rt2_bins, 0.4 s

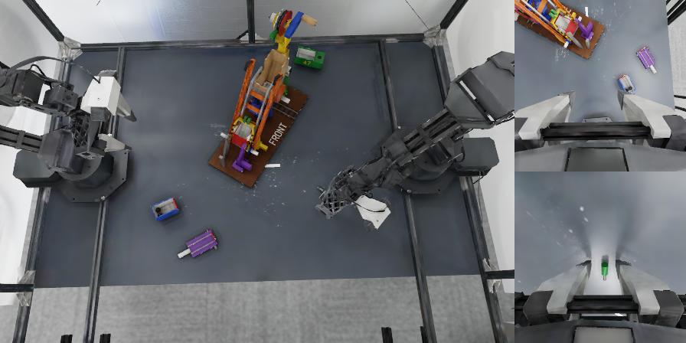R -92 -210 18, 9 10 -99, -74 67 0, 34. L -15 266 299, -3 -50 -86, -100 7 0, 61. Camera -319 -13 968, 30 1 -95, -2 -100 -1

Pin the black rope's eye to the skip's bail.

0 128 128 128 129 129 127 255 128 128 128 128 128 128 0
